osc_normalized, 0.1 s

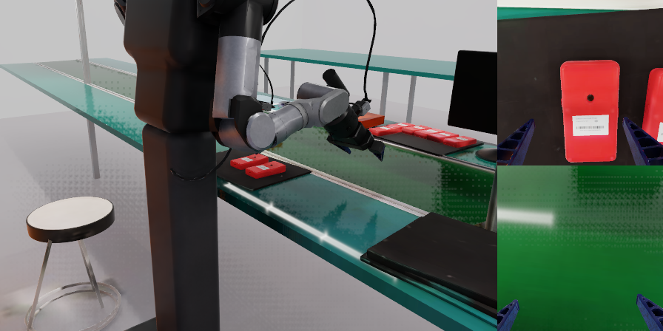R 431 -235 89, 79 9 -61, 13 -99 1, 103. L 266 105 56, 22 0 -98, 0 -100 1, 84. Camera -602 -1015 474, 58 75 -32, 79 -61 0

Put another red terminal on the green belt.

[0.000, 0.000, 0.000, 0.000, 0.000, 0.000, -1.00, -0.021, -0.010, -0.002, 0.000, 0.000, 0.000, -0.64]
